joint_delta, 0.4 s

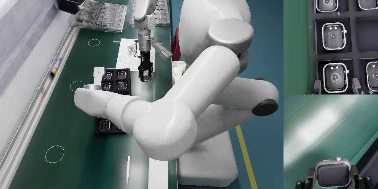R joints 81 47 -113 -123 2 16 46, 233 -36 92, -8 37 -92, 56 78 27, 52. L joints -80 50 112 -90 -47 18 -36, 411 145 67, 7 -51 -86, -99 -15 0, 48. Camera 199 689 818, 5 -64 -77, -100 -8 0

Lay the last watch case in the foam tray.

R501584514506487352437485 L500500500500500500500499
